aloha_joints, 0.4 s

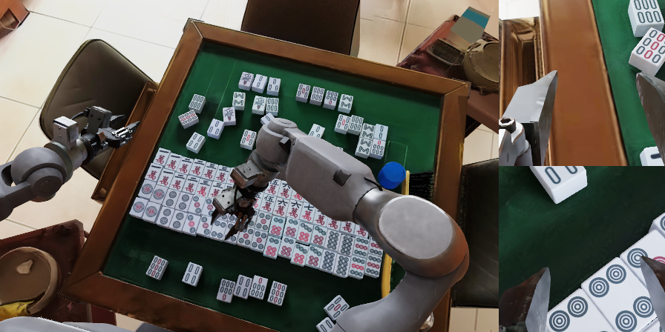R joints 44 65 -97 85 51 23 -70, 348 -2 57, -54 32 -78, 52 85 0, 51. L joints -21 -8 66 -121 -96 18 -29, 549 300 131, 81 -14 -57, -17 -99 0, 44. Camera 148 -132 992, 38 10 -92, 26 -96 0
[-0.372, -0.134, 1.147, -2.114, -1.674, 0.318, -0.513, 0.50, 0.771, 1.138, -1.689, 1.475, 0.896, 0.393, -1.222, 0.58]

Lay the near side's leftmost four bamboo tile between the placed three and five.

[-0.372, -0.134, 1.147, -2.114, -1.674, 0.318, -0.513, 0.50, 0.720, 1.375, -1.639, 1.531, 0.787, 0.512, -1.262, 0.59]
